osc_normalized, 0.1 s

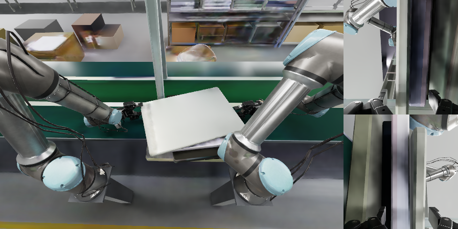R 373 -367 102, -20 98 0, 0 0 100, 70. L 391 165 112, 29 -96 2, 0 -2 -100, 70. Camera -124 -23 744, 60 2 -80, 2 -100 -1

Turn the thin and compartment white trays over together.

[-0.001, 0.010, 0.000, 0.000, 0.000, 0.000, -0.59, -0.036, -0.009, -0.009, 0.001, -0.001, -0.004, -0.60]
